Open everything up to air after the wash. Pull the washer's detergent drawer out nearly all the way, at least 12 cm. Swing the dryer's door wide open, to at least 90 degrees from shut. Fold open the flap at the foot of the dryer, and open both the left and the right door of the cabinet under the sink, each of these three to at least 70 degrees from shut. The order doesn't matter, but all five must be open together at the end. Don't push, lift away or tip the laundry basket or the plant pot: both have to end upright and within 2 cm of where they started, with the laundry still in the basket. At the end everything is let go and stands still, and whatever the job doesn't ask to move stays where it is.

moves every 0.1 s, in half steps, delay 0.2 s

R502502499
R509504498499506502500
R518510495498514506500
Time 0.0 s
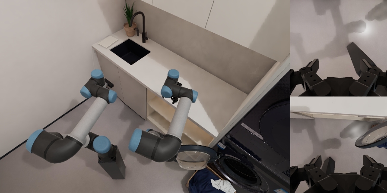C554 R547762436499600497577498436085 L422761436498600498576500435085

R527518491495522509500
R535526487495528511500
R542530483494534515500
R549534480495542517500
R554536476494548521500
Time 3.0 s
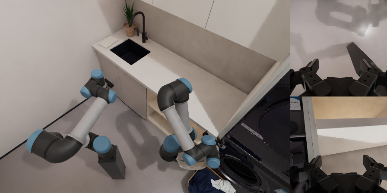C554 R631787372541543580418478554085 L422761436498600498576500435085

R517500440518536503500
R511500451514530502500
R508502465510522501500
R503502480506514502500
R502502494504506501500
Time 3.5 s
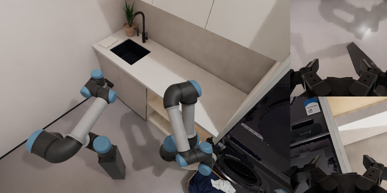C554 R635786359562535570437470571085 L422761436498600498576500435085

hold
hold
hold
hold
hold
hold
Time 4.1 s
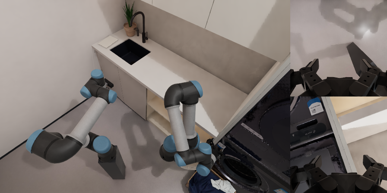C554 R635787358564535569439469572085 L422761436498600498576500435085

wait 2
R502496501502500499500
R510488501509500496500
R521476500520500495500
R532464498529502493500
R541456493538504492500
R552454483543508493500
R564460472551512497500
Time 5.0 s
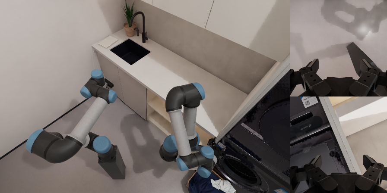C554 R640781358566520572438459567085 L422761436498600498576500435085

R575474463553514502500
R585496455554518509500
R592524451551518516500
R596554452549520526500
R596588460546518536500
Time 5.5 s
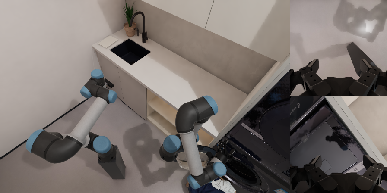C554 R656777350575494566448432552085 L422761436498600498576500435085

R592618474540516544500
R582646490534512549500
R566662508529506552500
R549672524524500554500
R531672540519494553500
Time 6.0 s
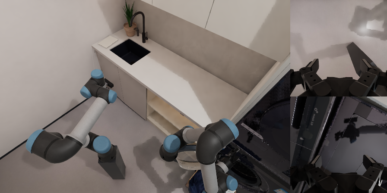C554 R676804344583502555481407532085 L422761436498600498576500435085

R513664549513490549500
R498644553511490543500
R490620549508490538500
R489590540507490527500
R493556527503492518500
